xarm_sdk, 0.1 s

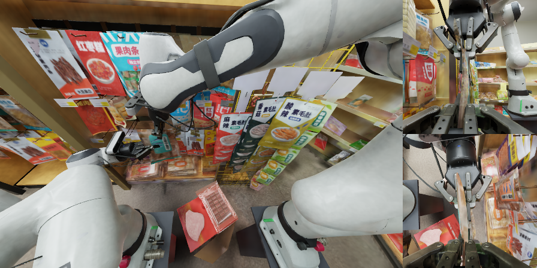R 304 226 852, 2 19 -98, 100 -5 1, 4. L 304 253 794, 4 -98 22, -100 -5 -2, 9. Camera -61 72 1217, 72 -6 -70, -5 -100 3
right.set_servo_cartesian([304.3, 225.8, 851.5, 179.5, -10.9, 87.1])
right.set_gripper_position(41)
left.set_servo_cartesian([303.9, 252.5, 793.9, -4.7, -77.4, 97.3])
left.set_gripper_position(84)

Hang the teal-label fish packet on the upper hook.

right.set_servo_cartesian([302.2, 225.1, 849.5, 179.5, -10.4, 87.1])
right.set_gripper_position(384)
left.set_servo_cartesian([302.7, 250.9, 795.8, -3.6, -77.5, 95.9])
left.set_gripper_position(0)
